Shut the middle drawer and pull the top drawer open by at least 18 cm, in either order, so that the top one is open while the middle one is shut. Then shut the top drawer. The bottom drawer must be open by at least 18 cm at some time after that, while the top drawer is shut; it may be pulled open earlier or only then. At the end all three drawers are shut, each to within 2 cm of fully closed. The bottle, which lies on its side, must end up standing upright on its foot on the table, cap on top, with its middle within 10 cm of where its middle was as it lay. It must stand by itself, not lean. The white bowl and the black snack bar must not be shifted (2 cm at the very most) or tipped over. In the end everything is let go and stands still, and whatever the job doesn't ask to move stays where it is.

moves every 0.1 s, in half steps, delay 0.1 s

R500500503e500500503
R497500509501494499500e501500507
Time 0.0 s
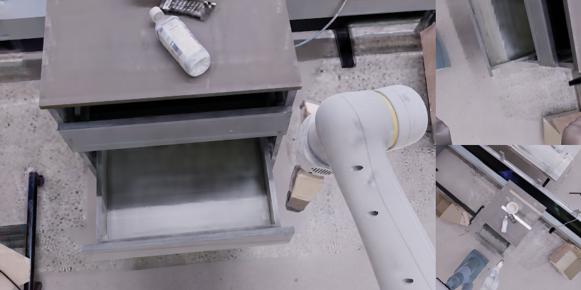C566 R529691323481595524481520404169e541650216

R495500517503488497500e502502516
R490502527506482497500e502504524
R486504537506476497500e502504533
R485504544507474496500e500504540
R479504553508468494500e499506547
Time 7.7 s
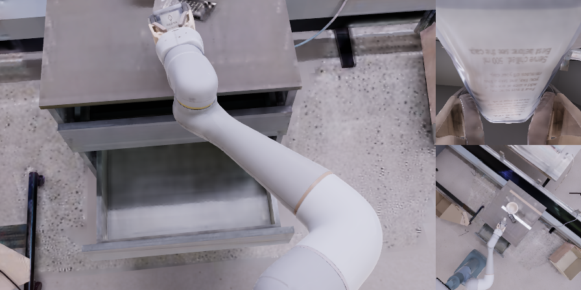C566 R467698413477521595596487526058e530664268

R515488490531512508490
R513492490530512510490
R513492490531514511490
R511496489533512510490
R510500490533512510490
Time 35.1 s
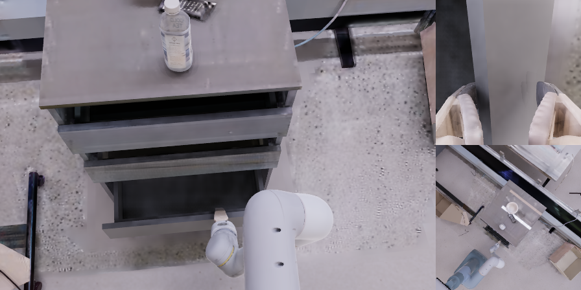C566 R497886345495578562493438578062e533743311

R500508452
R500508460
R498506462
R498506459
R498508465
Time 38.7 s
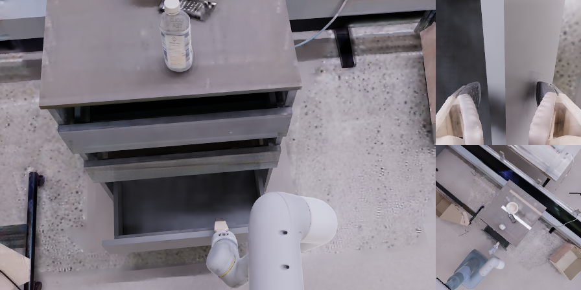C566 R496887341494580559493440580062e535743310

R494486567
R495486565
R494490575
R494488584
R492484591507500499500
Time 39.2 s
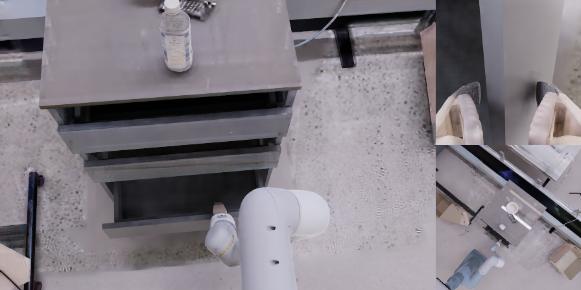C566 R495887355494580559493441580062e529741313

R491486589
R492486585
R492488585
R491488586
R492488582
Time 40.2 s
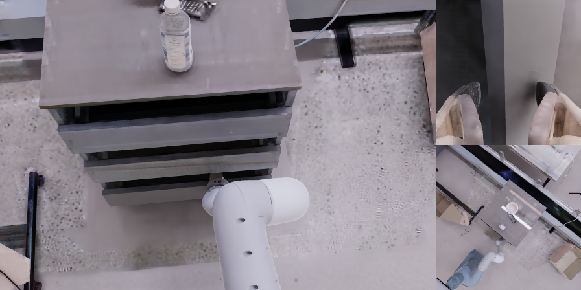C566 R493887384495580560494440579062e518740317

R499480507
R501450476
R504424450
R505406446
R505400449
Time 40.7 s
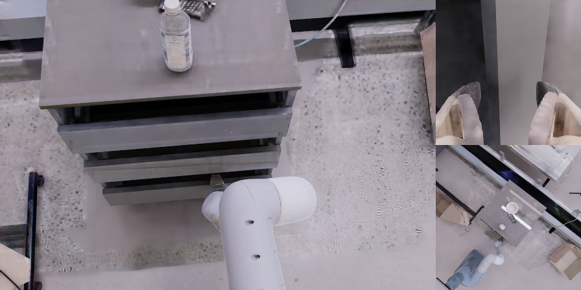C566 R494876373495580560493440579062e522731314

R507398448
R505396446
R503432475
R500468506
R497488511
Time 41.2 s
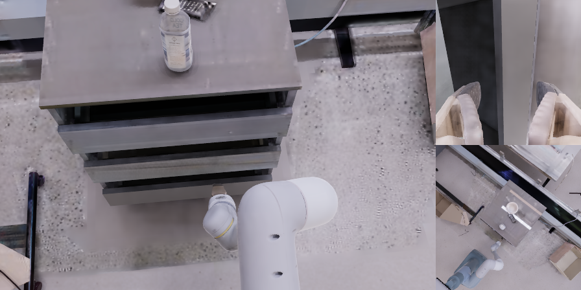C566 R495860361495580560493439579062e528715308

R497490511
R497490511
R497492509
R499496504
R497498503
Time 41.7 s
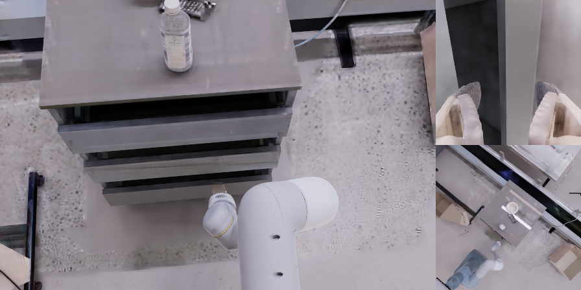C566 R495859362495579561493439579062e528715308

hold
hold
hold
hold
hold
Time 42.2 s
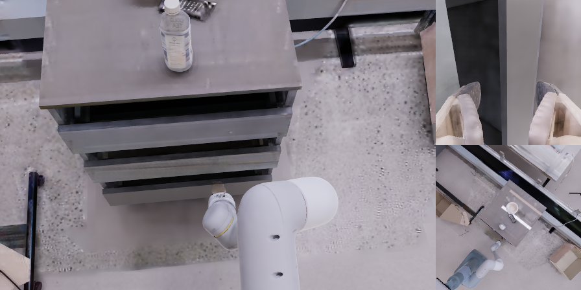C566 R495859362495579561493438578062e528715308

hold
hold
hold
hold
hold
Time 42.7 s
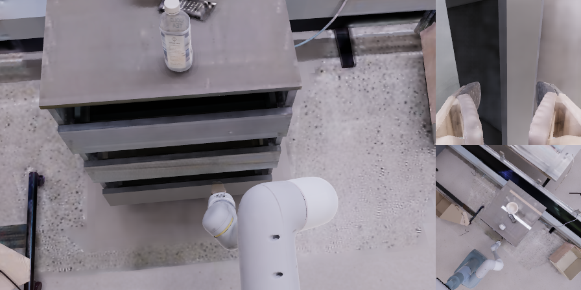C566 R495859362495579561493438578062e528715308

hold
hold
hold
hold
hold
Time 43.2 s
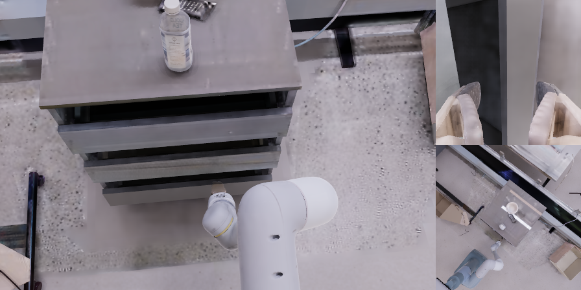C566 R495859362495579561493438578062e528715308

done
